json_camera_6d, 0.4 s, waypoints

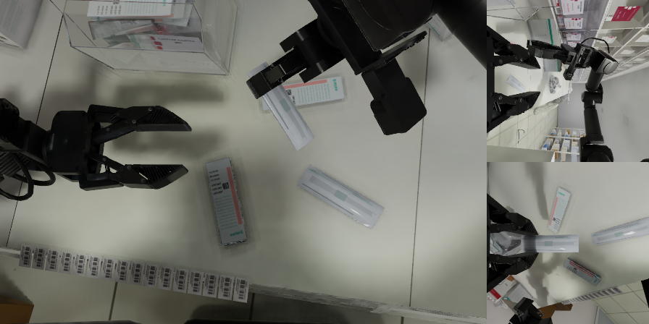R 32 -109 798, -44 19 88, -72 51 -47, 36. L -77 -18 732, 98 1 -18, -5 97 -24, 49. Camera 856, -17 -25 -95
{"right": {"position": [0.032, -0.109, 0.798], "rotation": [0.538, 0.838, 0.092, -0.717, 0.513, -0.472], "gripper": 0.036}, "left": {"position": [-0.077, -0.018, 0.732], "rotation": [-0.168, -0.248, -0.954, -0.051, 0.969, -0.243], "gripper": 0.049}}

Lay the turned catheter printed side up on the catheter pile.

{"right": {"position": [-0.005, -0.061, 0.733], "rotation": [0.496, 0.576, 0.650, -0.259, 0.813, -0.522], "gripper": 0.025}, "left": {"position": [-0.077, -0.018, 0.732], "rotation": [-0.168, -0.247, -0.954, -0.051, 0.969, -0.242], "gripper": 0.050}}
